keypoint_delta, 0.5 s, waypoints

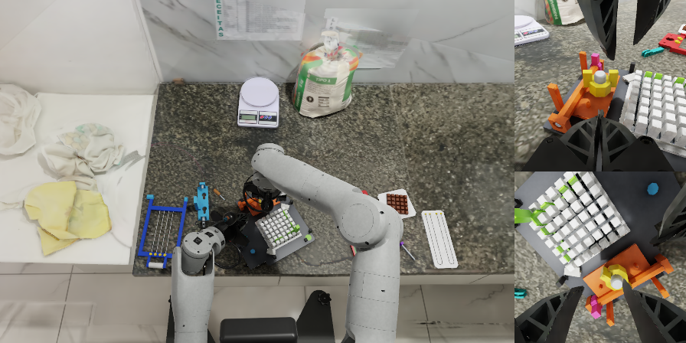R 59 1129 500, 6 99 8, -99 5 11, 46. L -10 1170 467, 56 51 65, 75 0 -66, 0. Camera 1236, 2 88 47, 100 -2 0

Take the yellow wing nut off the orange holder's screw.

R490515533489506494480498466 L500500501499500499499500499
